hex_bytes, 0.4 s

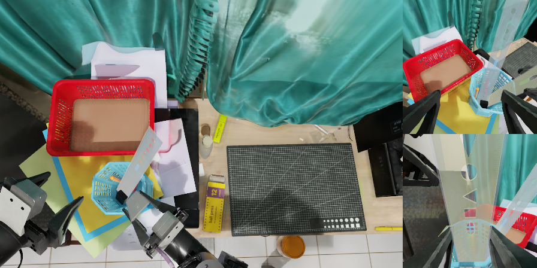R -99 577 12, -74 -14 66, 65 8 75, 39. L -223 517 35, 49 51 71, 83 -1 -56, 70. Camera 768, 5 96 26, 100 -5 0

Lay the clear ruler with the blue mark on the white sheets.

9AD80283380874C7FAB027F17FD80C7FB7EA801377
